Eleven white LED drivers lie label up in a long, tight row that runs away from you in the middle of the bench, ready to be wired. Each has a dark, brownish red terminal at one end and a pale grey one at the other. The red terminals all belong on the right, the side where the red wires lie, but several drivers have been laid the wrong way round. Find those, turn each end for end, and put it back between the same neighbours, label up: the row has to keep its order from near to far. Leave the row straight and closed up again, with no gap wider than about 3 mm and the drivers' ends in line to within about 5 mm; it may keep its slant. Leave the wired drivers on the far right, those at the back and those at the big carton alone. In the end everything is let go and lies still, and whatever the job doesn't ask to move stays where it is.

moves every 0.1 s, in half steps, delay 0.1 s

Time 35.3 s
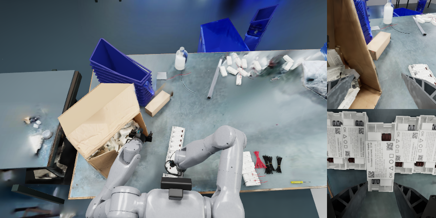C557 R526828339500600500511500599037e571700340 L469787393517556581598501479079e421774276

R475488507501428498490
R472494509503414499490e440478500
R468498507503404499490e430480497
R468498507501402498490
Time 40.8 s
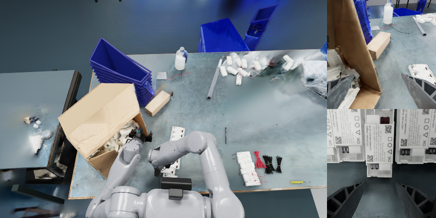C557 R491835343500600501480501402046e543713341 L469787393517556581598501479079e421774276

R507500465
R520500474
R530498488
R535498495
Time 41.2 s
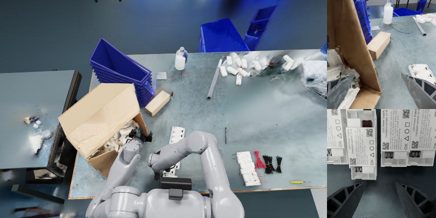C557 R492835337500600500481500402046e544713341 L469787393517556581598501479079e421774276

R529500498
R522500499
R511498502
R507498504
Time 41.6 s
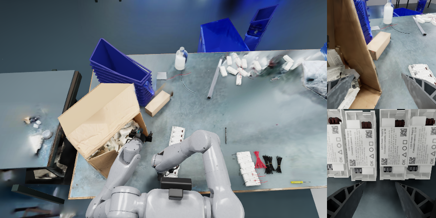C557 R496835336500600500480500402046e547712341 L469787393517556581598501479079e421774276

R497490505
R489484503
R492470502
R502462501
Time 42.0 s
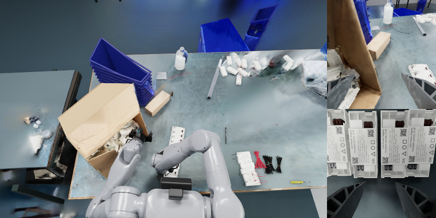C557 R496833337500600500480500402046e548711341 L469787393517556581598501479079e421774276

R505474503
R502490504
hold
hold
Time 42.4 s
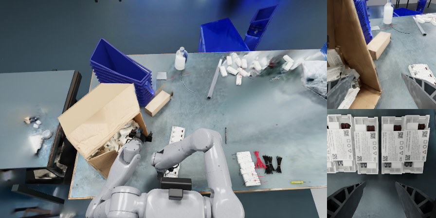C557 R496829337500600500480500402046e549708341 L469787393517556581598501479079e421774276

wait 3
R518494453500500500460
R536490403500500500460
R547496372497498501468
R549504369497496501488
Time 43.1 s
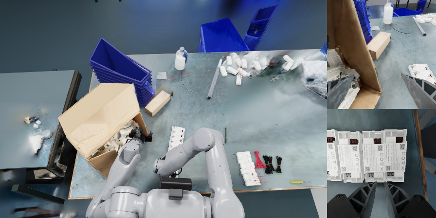C557 R500828325499600501480501402006e550707341 L469787393517556581598501479079e421774276

R532520412
R513530454
R501534491
R501534503
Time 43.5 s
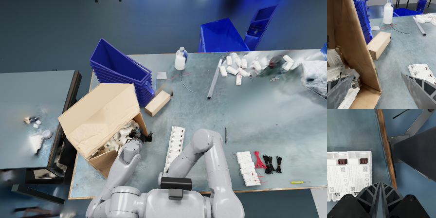C557 R505831311499600500481500402000e549710342 L469787393517556581598501479079e421774276

R502522513
R503510518
R506504529e520502502
R508502537e524498502
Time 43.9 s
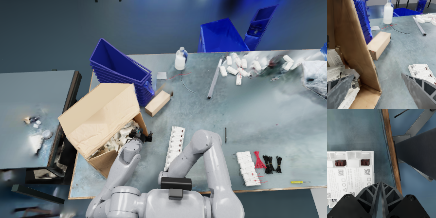C557 R506835314500600500482500402000e549713342 L469787393517556581598501479079e421774276

R506502526
R503500515
R502500508
R500500507
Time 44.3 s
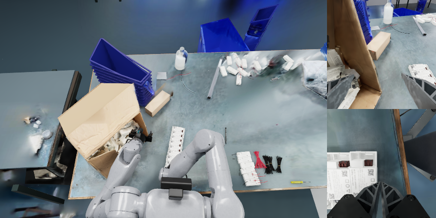C557 R507835317499600499481499402000e552712342 L469787393517556581598501479079e421774276

R496490500
R492478493
R480460502
R469446514
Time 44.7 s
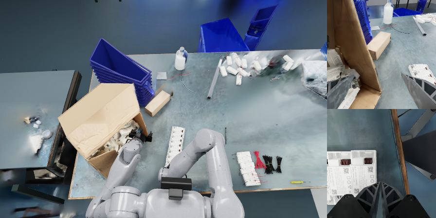C557 R506832317500600500481500402000e552710342 L469787393517556581598501479079e421774276

R476464514
R490488506
hold
hold
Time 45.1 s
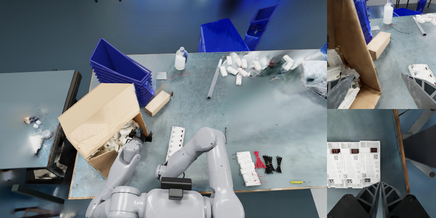C557 R502826319499600500481500402000e552705341 L469787393517556581598501479079e421774276

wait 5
R501482531499500497540
R503464562499500495540
R498446610502502492540
R501438630503504490540
R498446642502504492534
